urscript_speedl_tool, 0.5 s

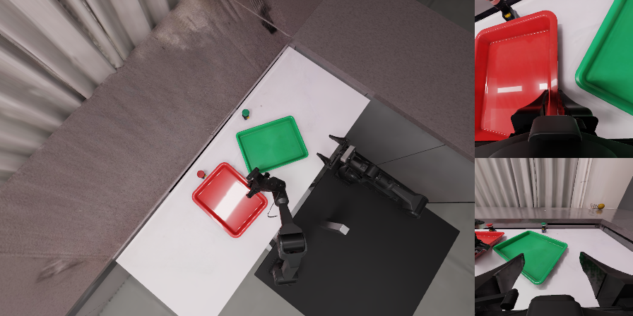R 405 1108 269, -78 19 59, 60 1 80, 100. L 63 1232 99, -50 86 10, 64 29 71, 15. Camera 1273, 0 98 19, 100 0 0

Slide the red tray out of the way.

speedl(in_tool([0.000, 0.000, 0.000, 0.00, 0.00, 0.00]), a=5) # right
rq_move(0) # right
speedl(in_tool([-0.038, -0.131, 0.024, 0.02, -0.01, -0.02]), a=5) # left
rq_move(255) # left
